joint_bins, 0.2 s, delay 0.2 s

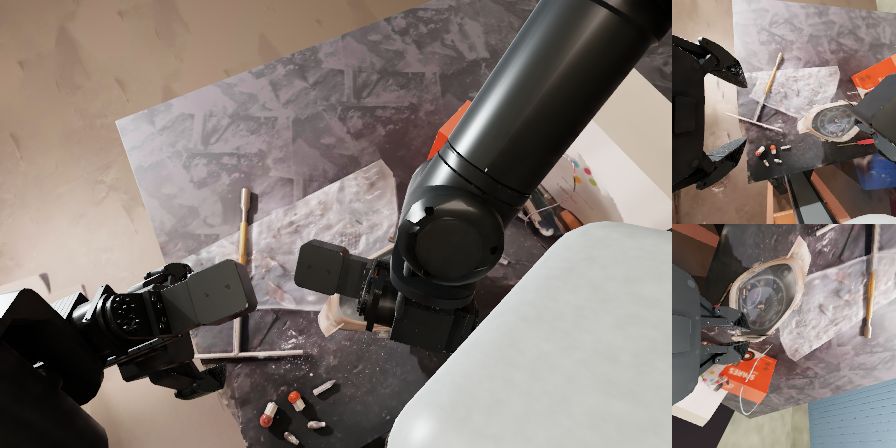R joints -123 -12 126 -135 -167 19 -77, 268 -114 131, 32 -38 -87, 65 -57 50, 18. L joints -113 72 -110 -149 43 61 -45, 303 179 152, 3 -26 -97, -99 13 -7, 92. Camera 167 76 772, 28 -15 -95, -47 -88 0

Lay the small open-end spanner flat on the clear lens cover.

130 129 130 130 129 128 128 34 128 128 128 128 128 128 128 255
